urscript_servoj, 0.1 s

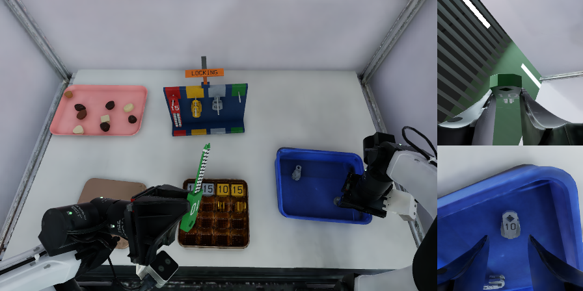R joints -16 94 53 -53 11 101, 252 -375 41, -10 -19 -98, -90 43 0, 38. L joints -45 67 23 79 53 104, 130 21 379, -21 -91 35, 61 -41 -68, 26. Camera 27 -23 737, 49 1 -87, 1 -100 0
servoj([-0.2708, 1.6333, 0.9330, -0.9217, 0.2007, 1.7661]) # right
rq_move(146) # right
servoj([-0.7848, 1.1703, 0.3991, 1.3776, 0.9270, 1.8115]) # left
rq_move(182) # left

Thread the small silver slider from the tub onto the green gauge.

servoj([-0.2610, 1.6601, 0.8951, -0.8527, 0.2005, 1.7652]) # right
rq_move(145) # right
rq_move(255) # left
